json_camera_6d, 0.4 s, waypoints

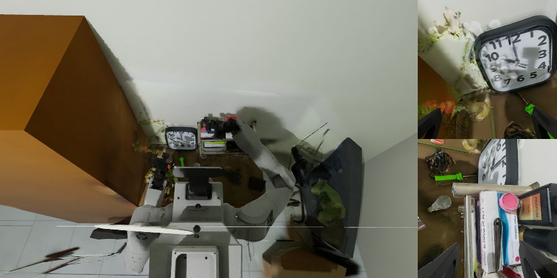R 26 -42 1268, -53 17 83, 3 -98 21, 59. L -284 109 1310, 1 -61 79, 93 29 22, 89. Camera 1520, 1 -49 -87
{"right": {"position": [0.026, -0.042, 1.268], "rotation": [-0.845, -0.136, -0.518, 0.026, -0.977, 0.213], "gripper": 0.059}, "left": {"position": [-0.284, 0.109, 1.310], "rotation": [0.359, -0.737, -0.572, 0.933, 0.287, 0.216], "gripper": 0.089}}

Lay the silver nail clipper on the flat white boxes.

{"right": {"position": [0.037, -0.036, 1.236], "rotation": [-0.848, -0.137, -0.512, 0.030, -0.977, 0.212], "gripper": 0.060}, "left": {"position": [-0.284, 0.109, 1.310], "rotation": [0.359, -0.737, -0.572, 0.933, 0.287, 0.216], "gripper": 0.089}}
